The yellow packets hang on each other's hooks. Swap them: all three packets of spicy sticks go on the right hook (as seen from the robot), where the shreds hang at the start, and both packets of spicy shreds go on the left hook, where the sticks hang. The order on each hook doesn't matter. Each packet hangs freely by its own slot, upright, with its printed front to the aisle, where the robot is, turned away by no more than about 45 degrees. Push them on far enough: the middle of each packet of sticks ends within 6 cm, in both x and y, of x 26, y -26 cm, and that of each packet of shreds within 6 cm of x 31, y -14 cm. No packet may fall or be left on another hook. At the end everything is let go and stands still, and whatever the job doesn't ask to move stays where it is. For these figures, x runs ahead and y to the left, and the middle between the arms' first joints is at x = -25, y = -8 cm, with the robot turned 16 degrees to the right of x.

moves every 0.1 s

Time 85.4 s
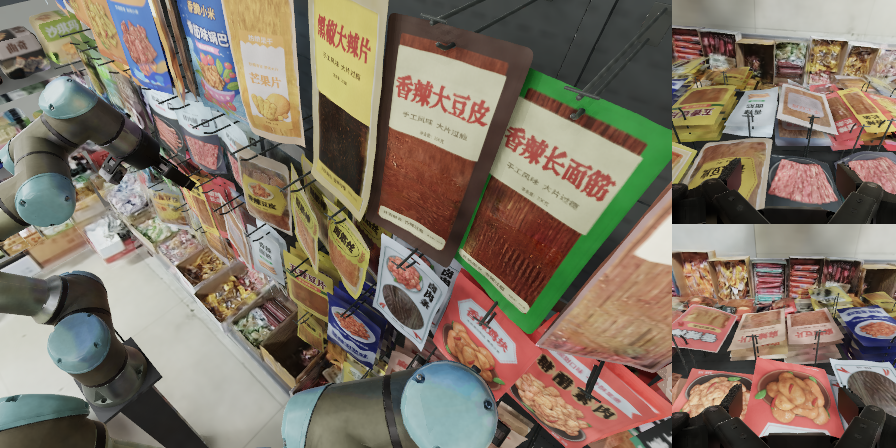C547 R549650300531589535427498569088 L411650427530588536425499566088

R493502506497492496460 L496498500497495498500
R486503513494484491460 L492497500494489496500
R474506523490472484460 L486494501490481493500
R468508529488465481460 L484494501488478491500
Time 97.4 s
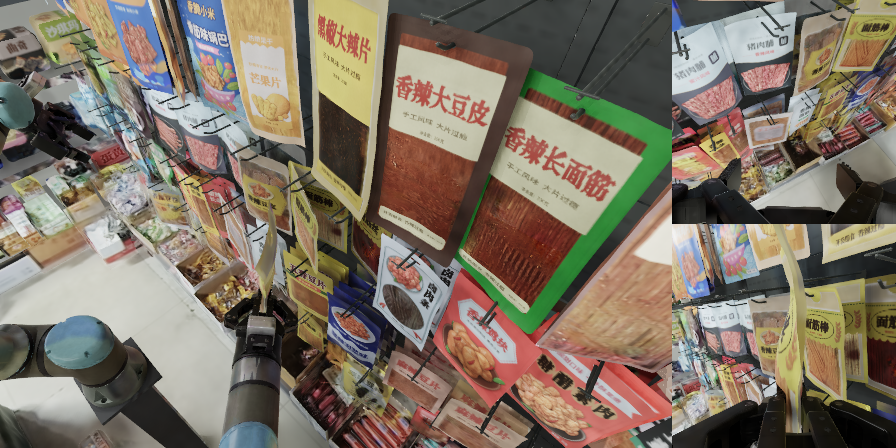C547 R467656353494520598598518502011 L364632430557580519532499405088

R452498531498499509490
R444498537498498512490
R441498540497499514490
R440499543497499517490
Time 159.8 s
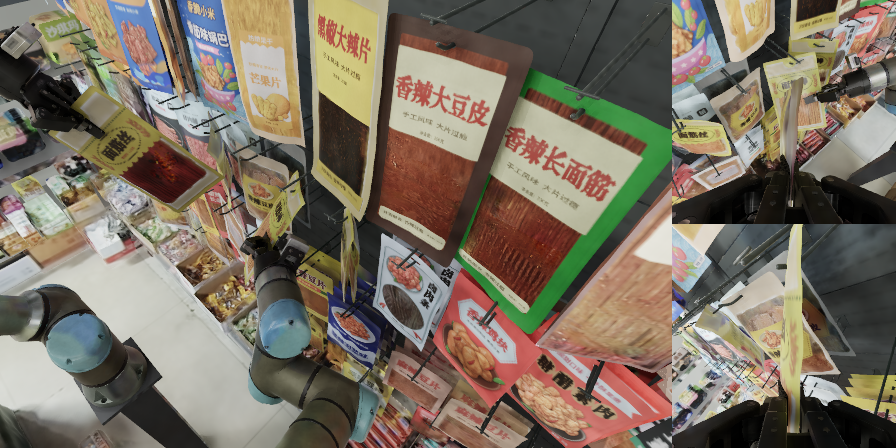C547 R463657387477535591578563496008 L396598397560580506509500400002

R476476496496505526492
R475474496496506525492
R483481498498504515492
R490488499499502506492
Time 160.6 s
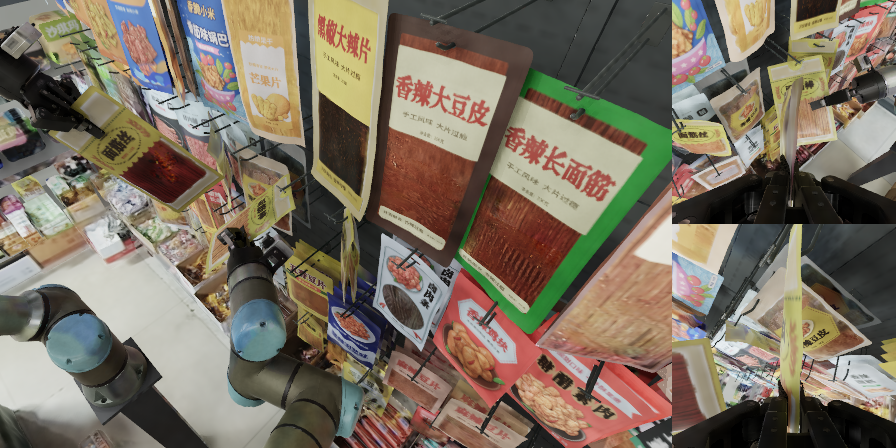C547 R451650383474532591558580488008 L396598397560580506509500400002

R484511474501499494492
R492516467503499488492
R514521462505499480492
R530522463505499475492
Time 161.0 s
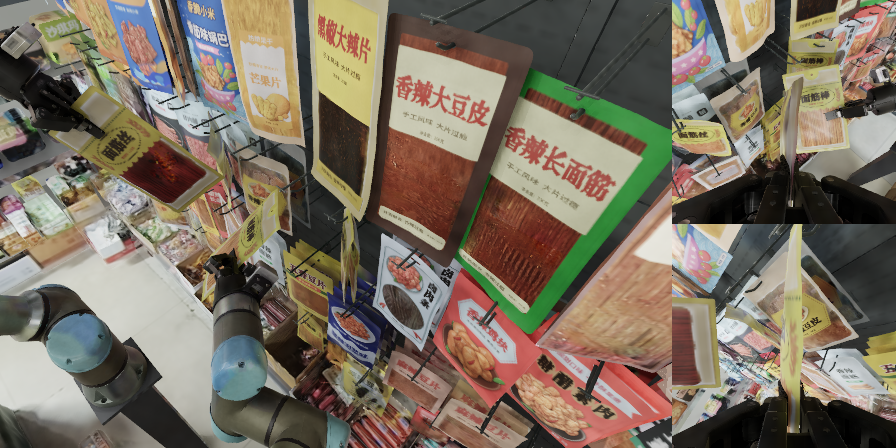C547 R451656370478533592572569492008 L396598397560580506509500400002

R546521467504500472492
R550518471504500472492
R555512476503502473492
R557509478502503473492
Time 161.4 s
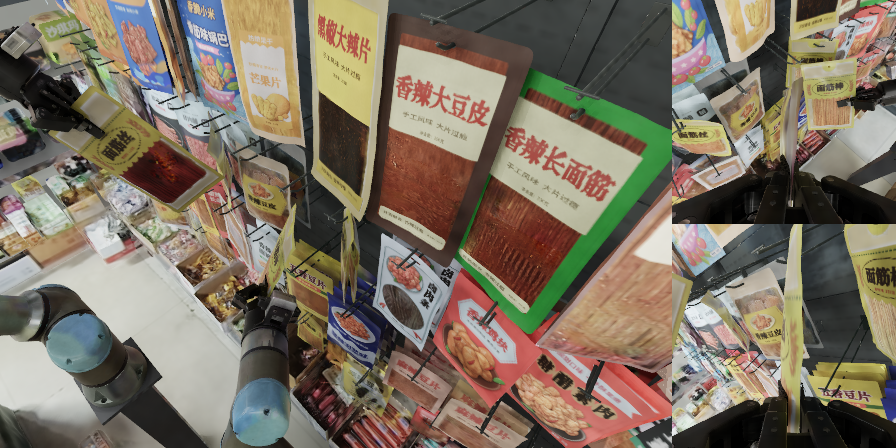C547 R470662360491535593592540493008 L396598397560580506509500400002

R554504486501504477492
R550502491501504480492
R539499507500503489492
R531498517500502495492
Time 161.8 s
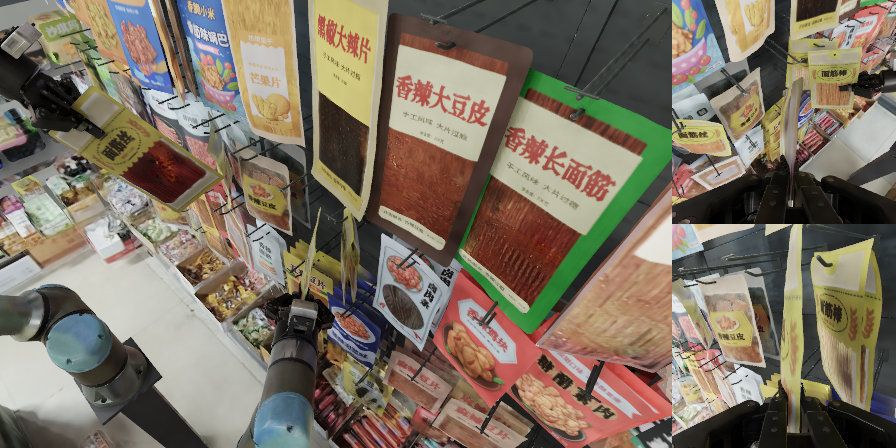C547 R486663357503535594598519489008 L396598397560580506509500400002

R521497523
R517497519
R509498511
R504499505
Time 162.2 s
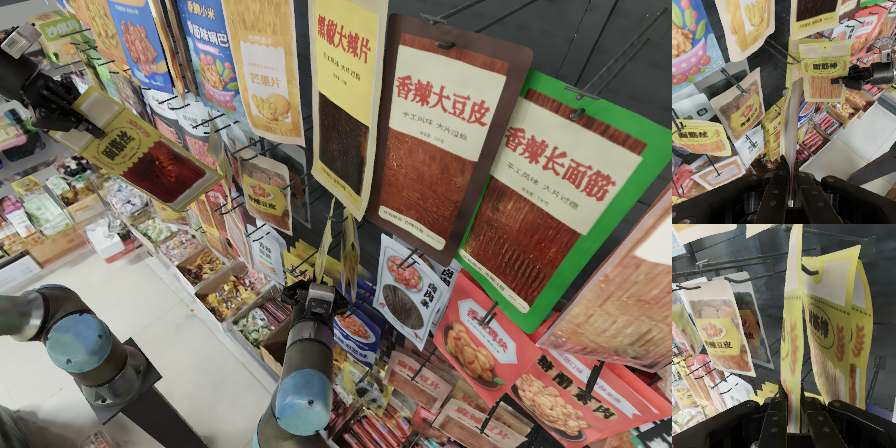C547 R493662364504535594598519489008 L396598397560580506509500400002

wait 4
R501499502
R503499503500501502492
R505500502
R505501501
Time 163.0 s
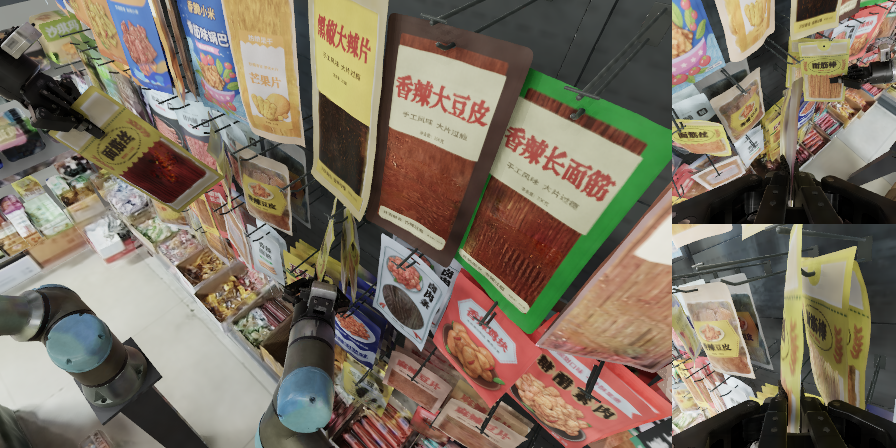C547 R494662365504535594597521488008 L396598397560580506509500400002

R506501500
R505502500
R505501500
R504502501
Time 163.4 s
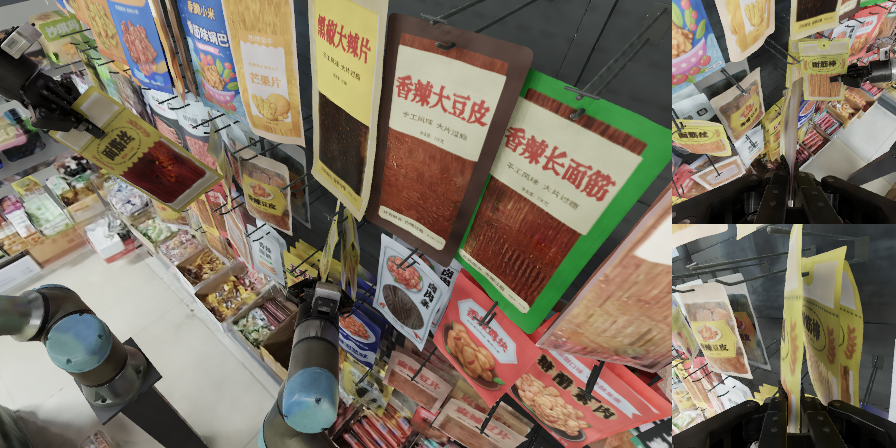C547 R495662365504535594597521488008 L396598397560580506509500400002

R507505505501500498492
R509509510503500497492
R514513515507499493492
R516514518510499491492
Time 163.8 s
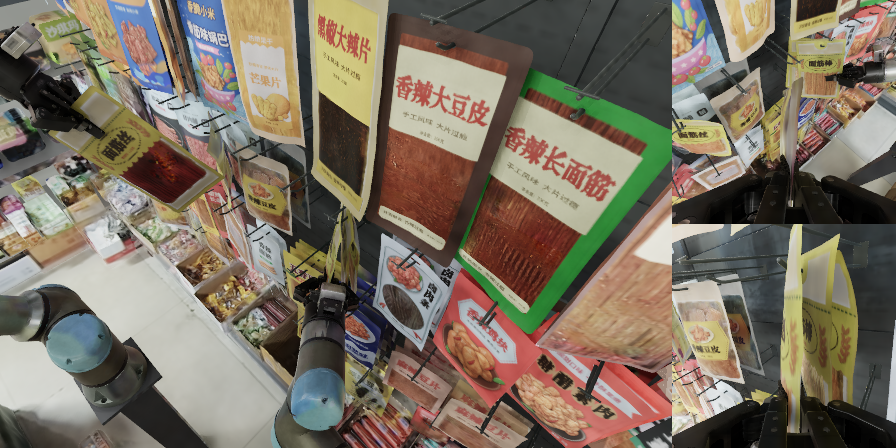C547 R499665369506529596598515490008 L396598397560580506509500400002

R520512520512497488492
R521510521512497489492
R518506518508499491492
R514503515505503495492
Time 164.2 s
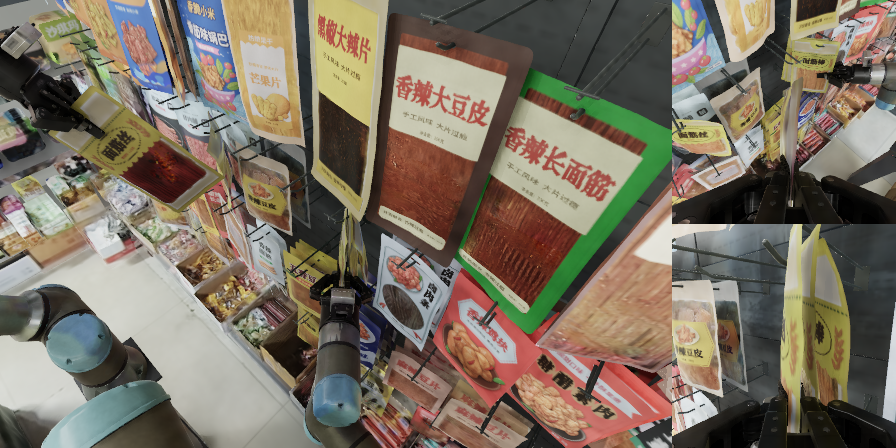C547 R506668376507516599600503493008 L396598397560580506509500400002

R507500508502503498492
R503501504
hold
hold
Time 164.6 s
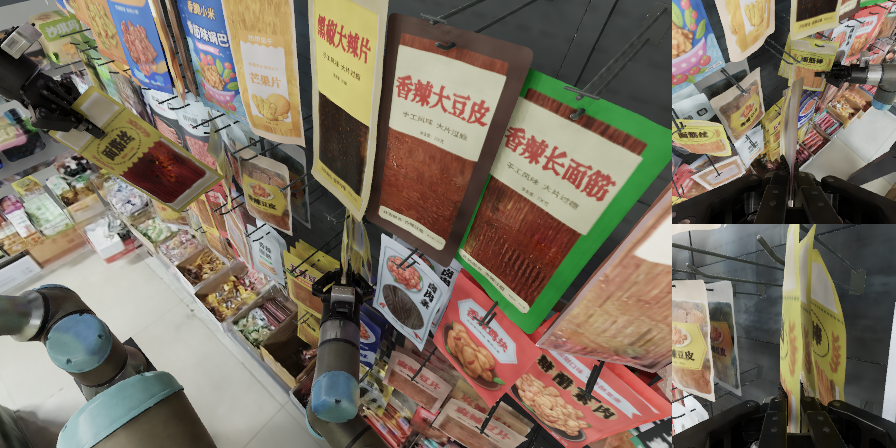C547 R507668377509514599600502491008 L396598397560580506509500400002

hold
hold
R501500500500500500516 L504505500502507504498
R500500500500500500516 L509511500503513507498
R499500488500500500516 L514516500505520511498
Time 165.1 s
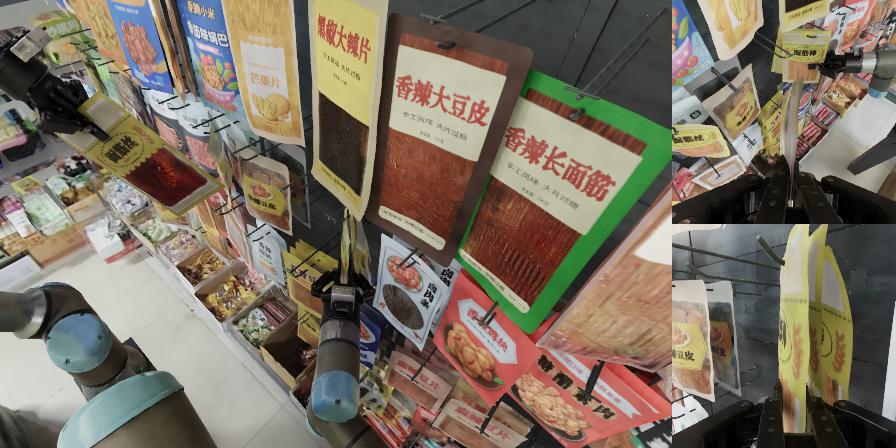C547 R507668377509514599600502491020 L398600397556583502498503400002

R498500477500500500509 L516518501506522511498
R498500463 L517519501507524512498
R497500458 L517520501507523512498
R495500454 L516519500507523512498
